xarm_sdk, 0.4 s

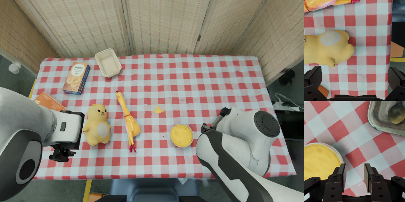R 378 -244 145, 8 13 -99, -51 -85 -15, 25. L 332 252 319, 1 0 -100, -100 0 -1, 85. Camera 246 -14 864, 38 2 -92, 2 -100 -2
right.set_servo_cartesian([378.4, -244.4, 144.8, -171.1, 0.0, -30.8])
right.set_gripper_position(249)
left.set_servo_cartesian([332.1, 252.3, 318.9, -179.2, 0.1, -90.3])
left.set_gripper_position(850)

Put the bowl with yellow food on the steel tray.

right.set_servo_cartesian([369.5, -225.6, 152.8, -170.0, 0.1, -29.3])
right.set_gripper_position(247)
